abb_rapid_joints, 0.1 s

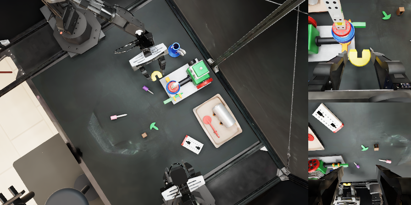R joints -4 -52 52 -7 55 8, 43 -246 195, 11 56 -82, -99 17 -2, 58. L joints 38 -2 33 -42 40 -106, 176 86 129, -8 -61 -79, -99 10 2, 44. Camera 92 -31 1059, 2 3 -100, 84 -55 0
T_ROB_R: MoveAbsJ [-3.6,-51.8,52.4,-7.1,55.1,7.5], vmax, fine, tool0;
T_ROB_R: g_MoveTo 57.7;
T_ROB_L: MoveAbsJ [37.9,-2.0,32.6,-41.8,40.4,-105.9], vmax, fine, tool0;
T_ROB_L: g_MoveTo 44.5;

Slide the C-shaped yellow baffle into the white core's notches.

T_ROB_R: g_MoveTo 57.3;
T_ROB_L: MoveAbsJ [38.5,-2.2,30.8,-41.5,40.5,-106.6], vmax, fine, tool0;
T_ROB_L: g_MoveTo 0.0;
